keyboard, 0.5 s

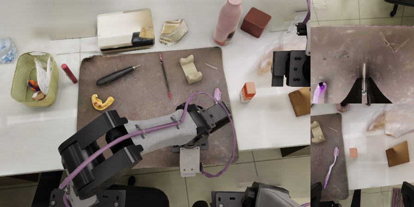R 274 551 274, 2 89 46, 100 -1 -3, 90. L 54 838 174, 0 100 2, -100 0 -6, 5. Camera 861, -5 94 34, 100 5 0

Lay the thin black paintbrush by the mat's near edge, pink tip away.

L> f1 x5
